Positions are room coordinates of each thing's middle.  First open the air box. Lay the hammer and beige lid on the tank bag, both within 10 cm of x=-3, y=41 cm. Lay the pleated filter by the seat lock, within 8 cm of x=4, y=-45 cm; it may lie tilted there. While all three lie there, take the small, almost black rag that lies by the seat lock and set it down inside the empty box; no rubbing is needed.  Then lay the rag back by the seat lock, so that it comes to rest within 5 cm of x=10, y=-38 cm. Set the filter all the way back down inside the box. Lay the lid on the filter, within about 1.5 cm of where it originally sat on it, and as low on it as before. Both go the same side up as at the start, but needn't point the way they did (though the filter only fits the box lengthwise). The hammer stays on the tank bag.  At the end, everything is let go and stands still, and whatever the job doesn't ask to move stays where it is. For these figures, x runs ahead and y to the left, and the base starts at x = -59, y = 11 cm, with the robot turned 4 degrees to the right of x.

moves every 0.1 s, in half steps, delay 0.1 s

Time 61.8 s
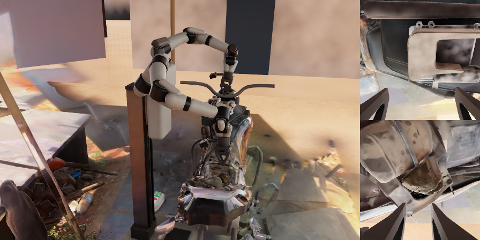C520 R551678587504600499528500596027e479589584 L569632733492598518524485596071e514547759

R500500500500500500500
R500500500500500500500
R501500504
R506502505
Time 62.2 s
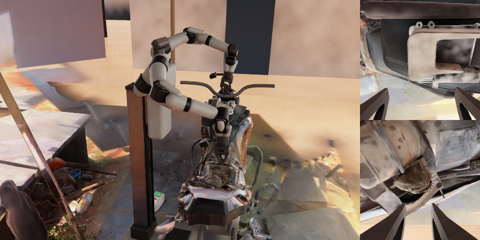C520 R551679590504600500527499596027e480589584 L569632733492598518524485596071e514547759

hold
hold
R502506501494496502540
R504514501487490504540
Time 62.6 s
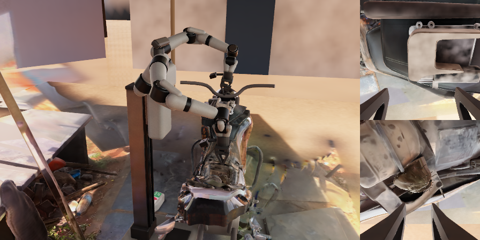C520 R551680590504600499526500596042e481590584 L569632733492598518524485596071e514547759

R504522507480484508536
R504526507476480511516
R508526506476478511506
R509524503474478510500
